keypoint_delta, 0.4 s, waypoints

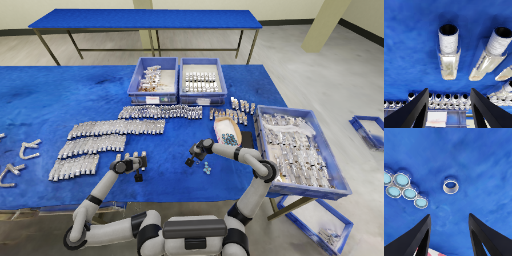R 58 930 519, 6 99 10, -80 -1 60, 42. L -308 933 489, -8 84 54, -99 1 -15, 45. Camera 1013, 1 77 63, 100 -2 0

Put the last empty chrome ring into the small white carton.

R494506499503500489496502495 L500500500495500500504500501
